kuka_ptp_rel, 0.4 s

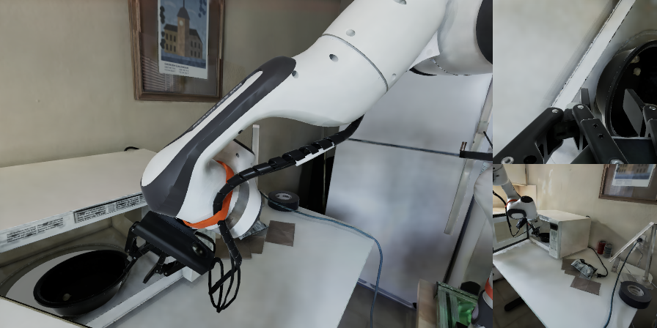R joints 41 29 -7 -114 68 175 20, 614 357 154, 44 37 -82, 64 51 57, 40. Camera 197 563 522, 58 -77 -27, -79 -61 6

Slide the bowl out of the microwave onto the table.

PTP_REL {A1 5.35, A2 3.39, A3 -6.42, A4 2.60, A5 -4.33, A6 -0.13, A7 10.94}
